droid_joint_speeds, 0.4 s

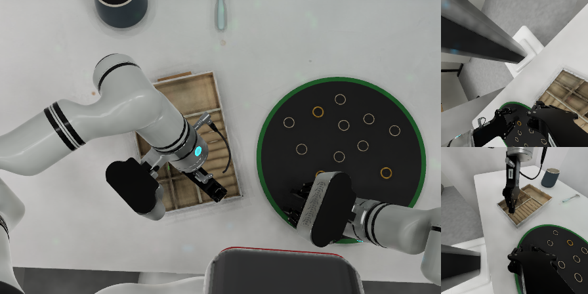R joints 21 88 24 109 27 -40 -174, 203 -58 48, 19 47 -86, 94 -34 3, 25. L joints -36 -102 -58 -88 -69 82 -10, 202 67 73, -21 -42 -88, 56 69 -46, 1. Camera 76 50 1067, 20 2 -98, 10 -99 0

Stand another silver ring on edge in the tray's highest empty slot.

[0.66, -0.16, -0.05, -0.26, 0.67, -0.18, 0.05, 0.62, -0.38, 0.04, 0.14, -0.02, 0.21, 0.15, 0.04, 1.00]
